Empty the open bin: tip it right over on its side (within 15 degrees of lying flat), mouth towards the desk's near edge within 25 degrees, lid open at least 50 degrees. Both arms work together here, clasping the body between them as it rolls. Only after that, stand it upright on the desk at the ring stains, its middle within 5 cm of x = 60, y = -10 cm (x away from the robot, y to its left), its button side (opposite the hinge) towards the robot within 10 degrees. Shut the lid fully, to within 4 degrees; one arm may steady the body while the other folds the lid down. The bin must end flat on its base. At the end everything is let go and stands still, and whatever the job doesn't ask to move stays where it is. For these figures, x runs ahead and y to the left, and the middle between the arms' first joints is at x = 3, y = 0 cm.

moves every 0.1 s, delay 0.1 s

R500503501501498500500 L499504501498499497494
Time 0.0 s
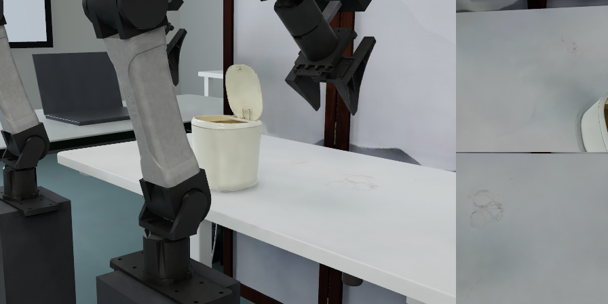C511 R540536498554571546566499424074 L461533593557567547563501422074

R499507502502497500500 L498508502496498493494
R496515504503494500500 L496517502491497488500
R492526504502491501500 L492532500485497486500
R489537504501489503500 L492541497481498485500
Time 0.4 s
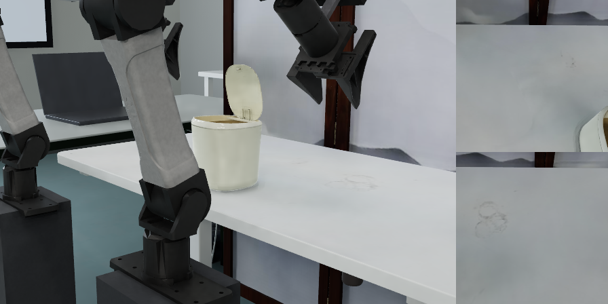C511 R541534501556564553568500427074 L461532597565558549565491425068

R489540504501488504500 L494542493479499484500
R488538505501487504500 L497539490478500483500
R487536507502486504500 L499536489478501482500
R486534509502486503500 L500535488477502482500
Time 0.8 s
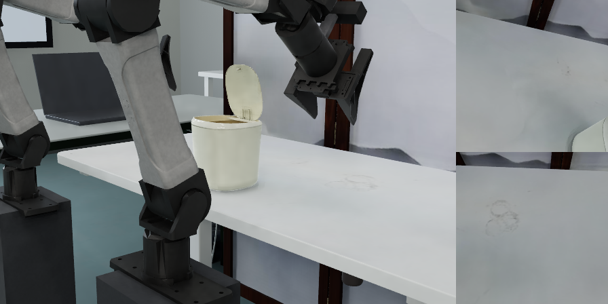C511 R540541505550561562576504435074 L460540600574551544564468430068

R485535509502486503500 L500536487476503482500
R484535510502486503500 L501537486474504482500
R483536511502486504500 L501541484472504483500
R483536512502485504500 L502542483470505484500
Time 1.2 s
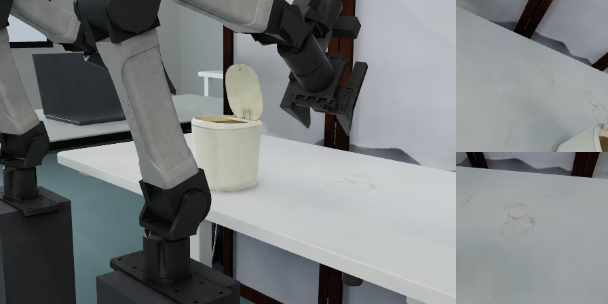C511 R539546510543554572583506445074 L461545601585538537553446435068

R483538513502485505500 L503541482470506485500
R482541515501484505500 L504538482470507485500
R481543516501484506500 L504537481469508486500
R480542517501484506500 L504536480468508487500
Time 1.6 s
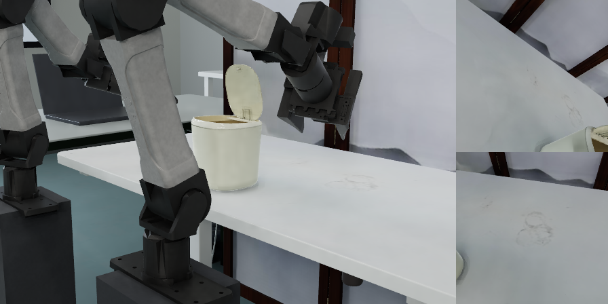C511 R537549516535547581590508457074 L464552601593526526537426443068

R479541517501484505500 L505534479467509487500
R477540519501483505500 L506532478466510489500
R476539520501482505500 L506531477465511490500
R477538521501482505500 L508529478465512491500
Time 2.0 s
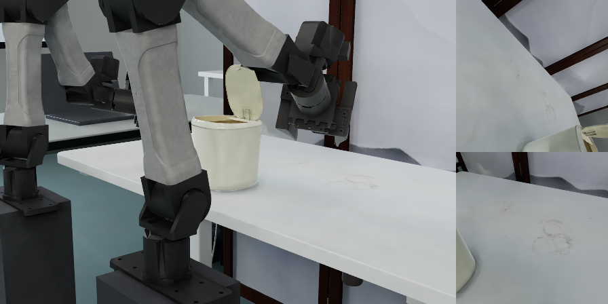C511 R535553524523540589595508471074 L468557600598514513518412456068

R477537522502482505500 L510527477465513493500
R476536523502482505500 L513524477464515495500
R477534521501482506500 L516517480468515496500
R479531513499486506500 L513510484474512498500
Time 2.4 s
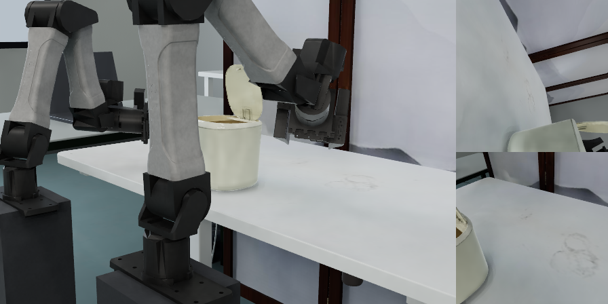C511 R532558533509533594599510487074 L472563597600505499504403477068

R484523512500488504500 L511509486477511500500
R488515514502489502500 L511508488480510500500
R489514514502489502500 L511510489482509501500
R490514513501490502500 L509511488483508502500
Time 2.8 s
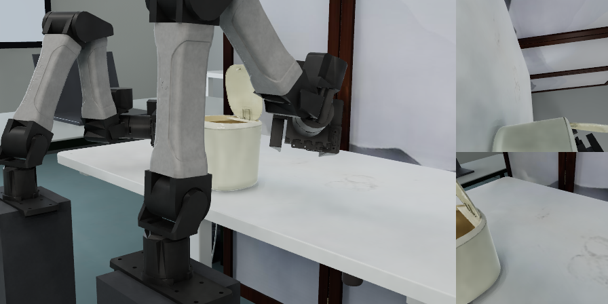C511 R530561537499530595599511497074 L476563595599501489500400491068

R491512510501492501500 L507510490486507502500
R492511510501492501500 L507510491487507502500
R493512509500493501500 L507510491488506503500
R493513509500493502500 L507510491488506503500
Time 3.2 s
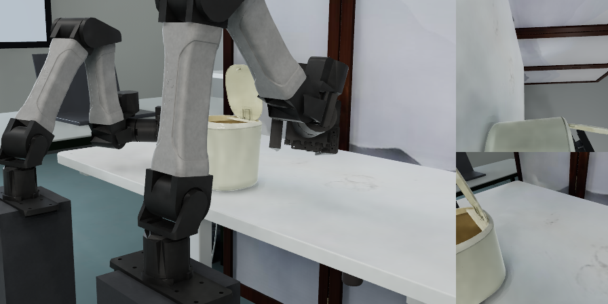C511 R529561540493527596599511504074 L479563594599499483499400500068

R493513508500493502500 L506510491489506503500
R493513506499495502500 L504511493491504503500
R494513503498496502500 L501511493493503503500
R494512502498497502500 L500511494494502503500
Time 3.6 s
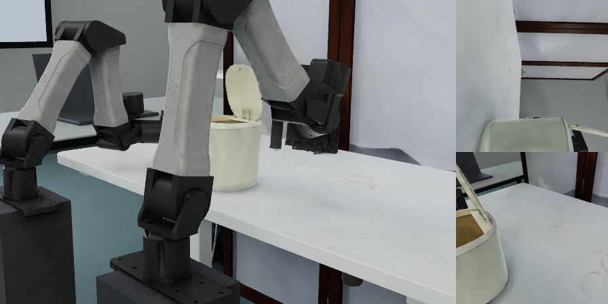C511 R528561542490525596599511508074 L480563593598498480499400505068

R495512501498497502500 L500511495495502502500
R495514501498498502500 L500511495495502502500
R496514501498498502500 L500511495495502503500
R496512500498498501500 L500509495496502502500
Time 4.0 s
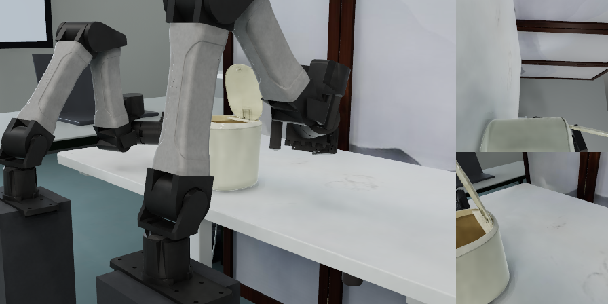C511 R528562542489525596599512509074 L480564593598499479500400507068

R497507499 L500505496
R498504499 L500504498
R499503499
R499503499
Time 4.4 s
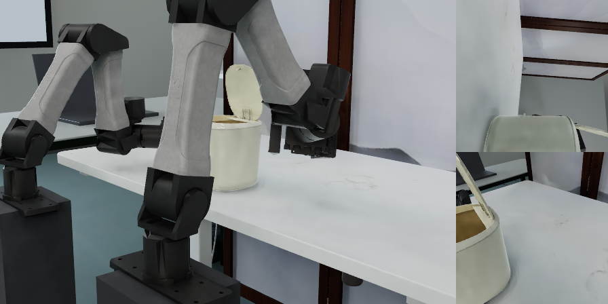C511 R527564543487526596599511510074 L480566592598499478501400509068

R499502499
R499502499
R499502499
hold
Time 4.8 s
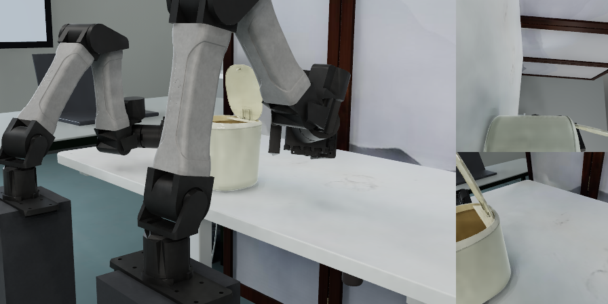C511 R527564542487526596599512510074 L480566592598499478501400509068

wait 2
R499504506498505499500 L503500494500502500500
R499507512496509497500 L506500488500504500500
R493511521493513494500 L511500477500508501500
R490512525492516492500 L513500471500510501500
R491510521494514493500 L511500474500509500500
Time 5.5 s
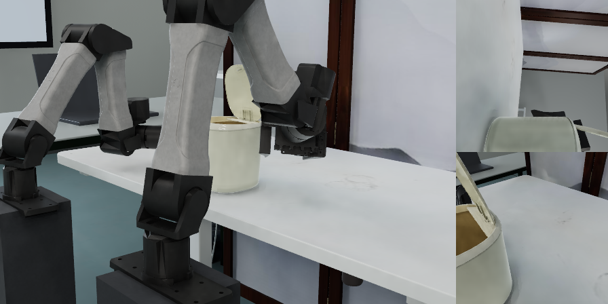C511 R521566549492531595600506506074 L484566585596500471503401510068

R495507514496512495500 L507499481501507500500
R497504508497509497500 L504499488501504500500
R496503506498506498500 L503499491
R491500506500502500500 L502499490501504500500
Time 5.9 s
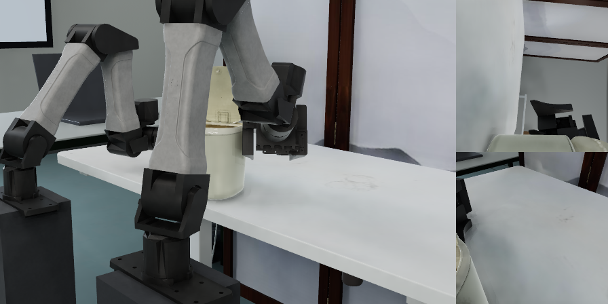C511 R517568553498535594600501501074 L486566580593499464503400510068

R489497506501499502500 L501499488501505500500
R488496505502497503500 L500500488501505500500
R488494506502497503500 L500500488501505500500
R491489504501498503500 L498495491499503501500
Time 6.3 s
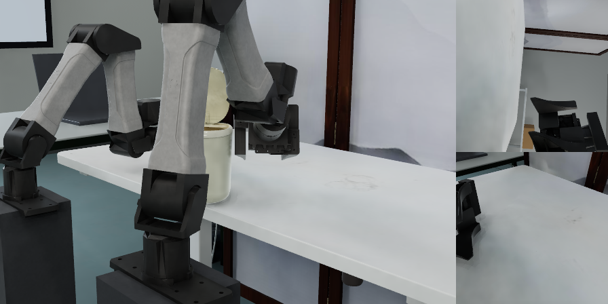C511 R513568555496535593600502504074 L487566576591499459504400509068

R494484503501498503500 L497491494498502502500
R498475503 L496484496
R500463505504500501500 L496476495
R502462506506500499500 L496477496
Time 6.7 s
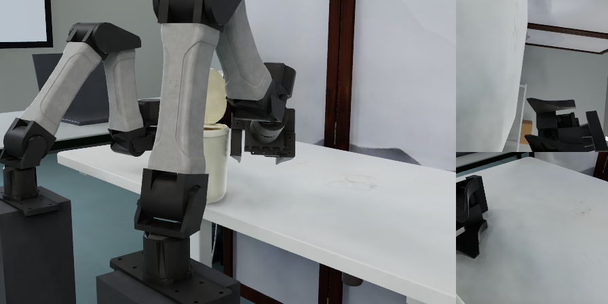C511 R511570553493541591600507505074 L487565575591501458507401513068

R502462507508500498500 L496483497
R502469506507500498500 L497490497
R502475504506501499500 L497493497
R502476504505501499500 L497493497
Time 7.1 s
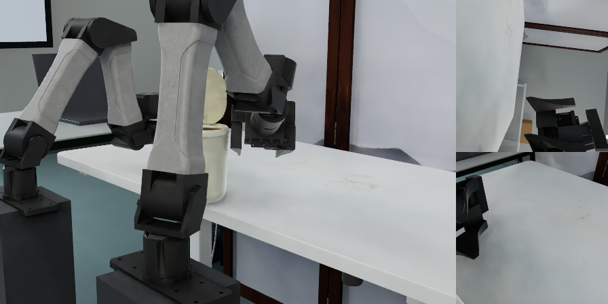C511 R511566554493539592600506505074 L487562575591500458506401511068

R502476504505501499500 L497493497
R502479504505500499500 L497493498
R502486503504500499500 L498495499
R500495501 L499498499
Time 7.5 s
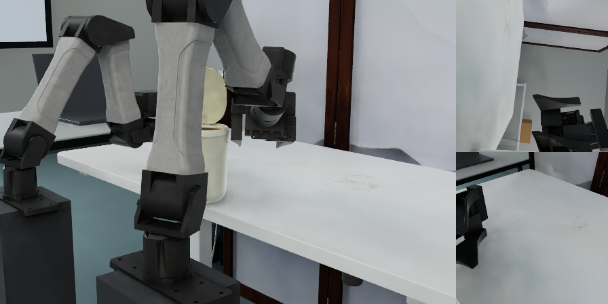C511 R511560555493535593600505506074 L486560574591500458505401511068

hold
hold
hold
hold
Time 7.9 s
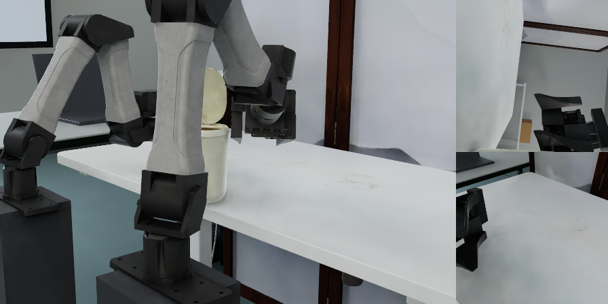C511 R511560556493535594600505505074 L486560574591500458506401512068

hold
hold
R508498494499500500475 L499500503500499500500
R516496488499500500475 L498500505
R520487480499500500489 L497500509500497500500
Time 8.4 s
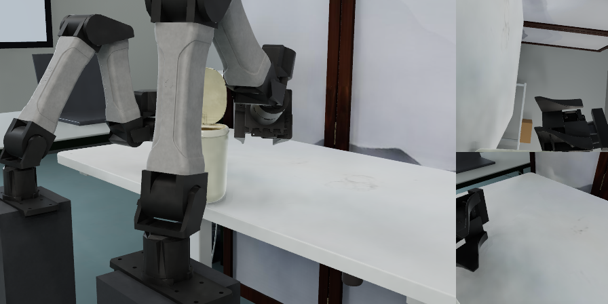C511 R511560554492535593600507506040 L486560574591500458506401511068

R524478474500501499509 L496500511500497500500
R520474477 L495500513500496500500
R510469477499501497500 L494500515500495500500
R501470474495502498500 L493500516500495500500
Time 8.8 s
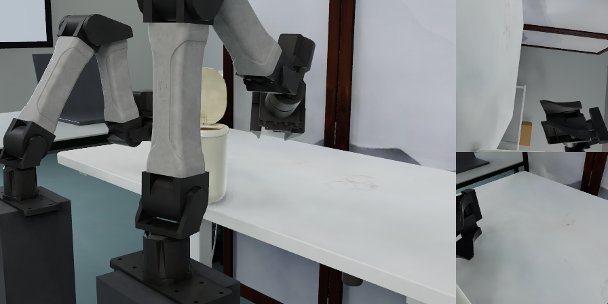C511 R518554545494538592600509503050 L485560576592500460505401512068

R499471476494503497500 L494500515500495500500
R497470478493507496500 L493500515500495500500
R494473477489510496500 L493500515500495500500
R496480481489511496500 L494500514500496500500
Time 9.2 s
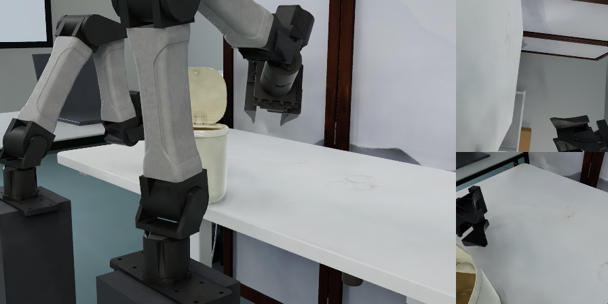C511 R513545535496548588599511498050 L483560580593500464505401512068

R491481484488512495500 L494500514500496500500
R486485482485514496500 L493499515500495500500
R491491486488512497500 L494499512500496500500
R491490489488514497500 L493499513500496500500
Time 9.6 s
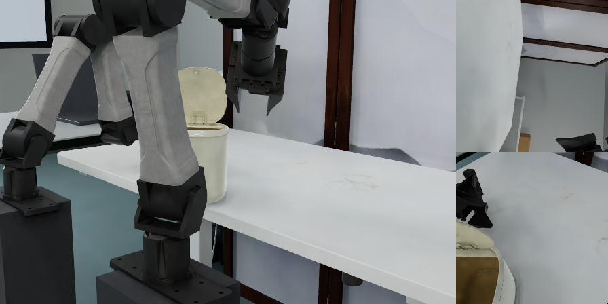C511 R505539530502560580599508491050 L481560584595501468505401512068

R486494487485516498500 L493500513500496500500
R488497490488514498500 L494500512500496500500
R491497494491514497500 L493500513500496500500
R492500494490514497500 L493500512500496500500
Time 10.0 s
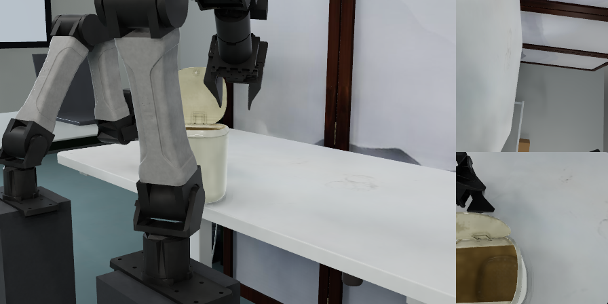C511 R498538527510570571598506481050 L480560586596501471504401513068

R489502495490513498500 L493500513500496500500
R492503498491512498500 L494500511500496500500
R498506499492510498500 L495500509
R500510502493508498500 L495500509
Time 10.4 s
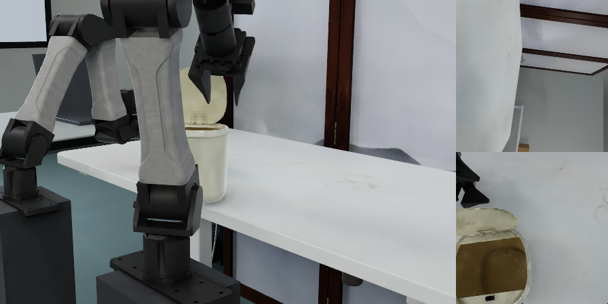C511 R493536525516574565596503473050 L478560589596501473504401513068

R500511504494507498500 L495500509501497500500
R499512505494505499500 L495500509501497500500
R499511505494505499500 L495499509501497499500
R498511505494504499500 L495499509501497499500
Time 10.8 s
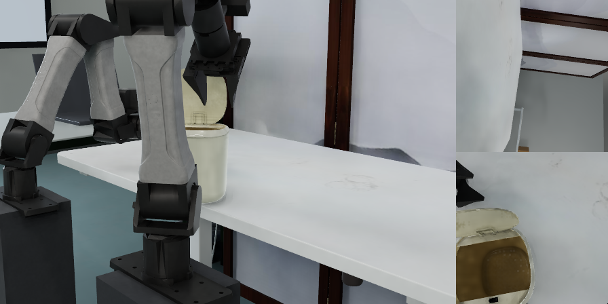C511 R491537526518576563595502470050 L477560590597501475504401513068

R497511505494504499500 L495500509500497500500
R499510504495503499500 L496501508
R502509502495503498500 L497500506
R504508501496503498500 L497500505
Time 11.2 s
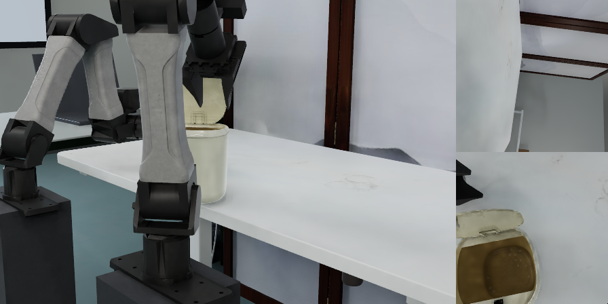C511 R489538527519577561595502468050 L477560591597501476504401513068

R504508501496502498500 L497500505
R503508501496502499500 L498500505
R503508501496501499500 L498500505
R503507501496501499500 L498500504
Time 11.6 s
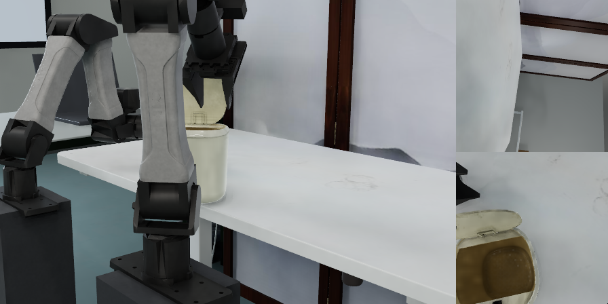C511 R490539527520578560594501467050 L476560592597501477504401513068

R502504501 L499500502
hold
hold
hold
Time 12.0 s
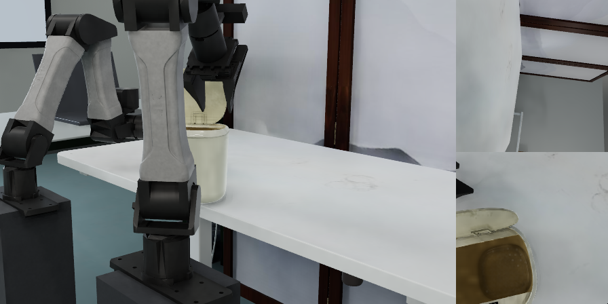C511 R490540527521579558594499466050 L476560593597501478504401513068

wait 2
R502505503501498500500
R505510506502497500500
R508519510505491500500
R508532509505485501500
R507539504502483501500
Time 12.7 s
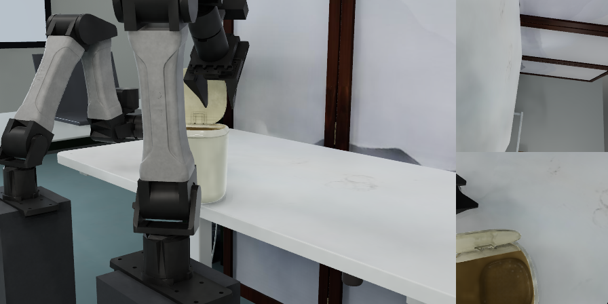C511 R493541533520572566596501471050 L476560593597501478504401513068

R502536502502482502500
R498531504502485502500
R497530503499489502500
R497527500497492502500
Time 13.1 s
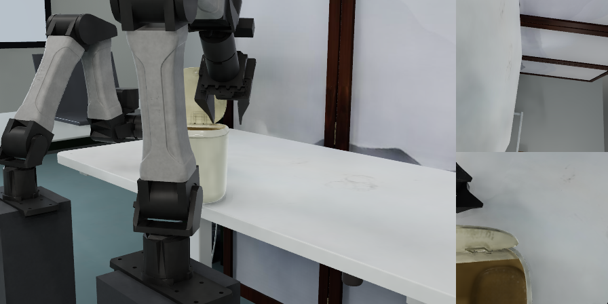C511 R495548537511568572599502483050 L476560593597501478504401513068

R499526498497495502500
R500524498497497502500
R500524498497498502500
R500524497497498502500
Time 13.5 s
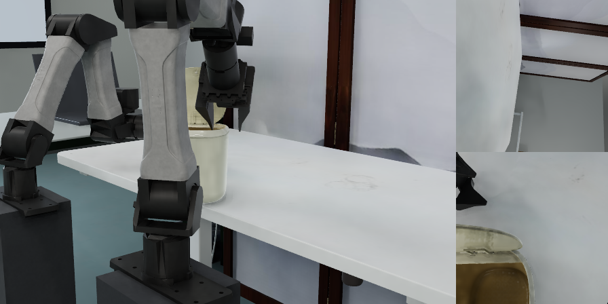C511 R495551539509568572599503486050 L476560593597501478504401513068

R500522495497498501500
R500521495497498501500
R500521496497499501500
R500522496496499502500
